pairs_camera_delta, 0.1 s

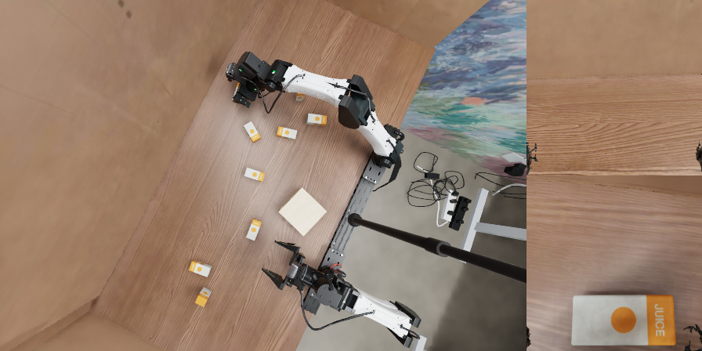R -91 -338 911, -56 -12 82, 32 -94 8, 91. L 30 262 752, -89 -45 9, 46 -89 9, 91. Camera 964, 0 -7 -100

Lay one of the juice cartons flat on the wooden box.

R: position x=+2 y=-1 z=+11 rotation rx=+0.1 ry=+1.2 rz=-0.1
